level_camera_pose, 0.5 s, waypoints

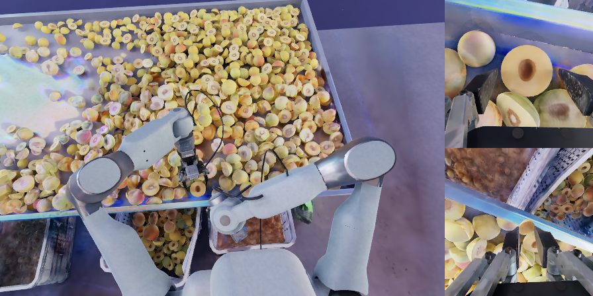R -31 971 231, -14 94 32, -85 5 -52, 20. L -110 1026 314, 15 85 -51, -96 -1 -30, 74. Camera 1461, -1 90 43, 100 1 0
R492743308486594532415505448020 L472757329515585449404499470074

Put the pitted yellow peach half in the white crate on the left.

R492743308486594532415505448015 L473758327515585449404499470069
